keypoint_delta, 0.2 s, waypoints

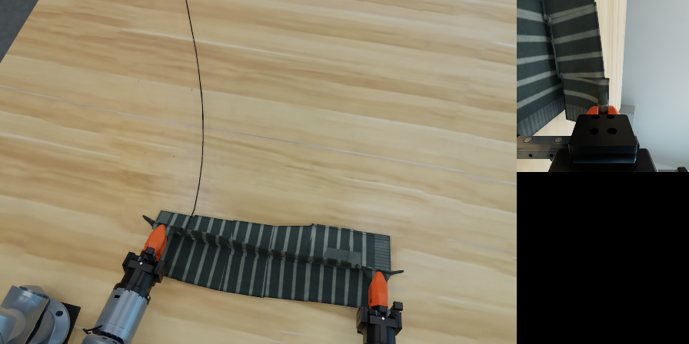R 217 813 131, 16 29 94, 5 -96 29, 12. L -185 817 220, 25 30 92, 8 -95 29, 12. Camera 918, 0 92 39, 100 0 0

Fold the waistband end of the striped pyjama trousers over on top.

R499502496500489503499511496 L499503494499509498501486505
